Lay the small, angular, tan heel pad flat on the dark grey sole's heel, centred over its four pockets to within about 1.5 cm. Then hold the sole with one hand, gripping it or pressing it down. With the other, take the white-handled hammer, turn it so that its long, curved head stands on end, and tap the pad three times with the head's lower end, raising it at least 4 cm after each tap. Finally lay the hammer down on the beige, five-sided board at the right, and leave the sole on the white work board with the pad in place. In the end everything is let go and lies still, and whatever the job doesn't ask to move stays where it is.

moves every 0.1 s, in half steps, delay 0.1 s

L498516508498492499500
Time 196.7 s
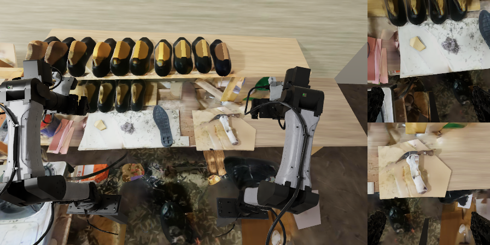C557 R581650359499587548600503496094 L406652363502589545600500494094

L497532517497484498500
L493556531492472498500
L491564546494466499500
L490552545498468499500
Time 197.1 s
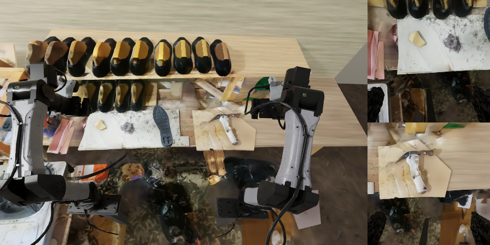C557 R581650359499587548600503496094 L406658364501591540600499502094

L485554549500464500495
L486556552500460500495
L489546547500466500500
L488556548498464499500
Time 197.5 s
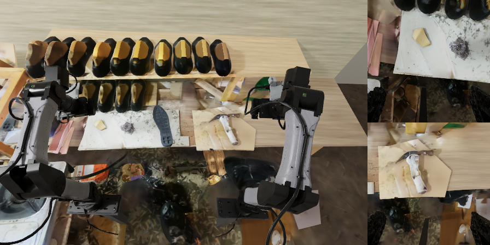C557 R581650359499587548600503496094 L405667368496593536599498516090

L487560550498462499500
L489550542500468500500
L490558545497466501495
L489562547497462501495
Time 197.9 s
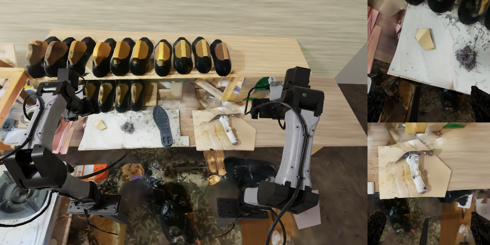C557 R581650359499587548600503496094 L404678375491595530594499534089

L492552542499466502500
L490562541497464501500
L489564542497462501500
L489554538497466501500
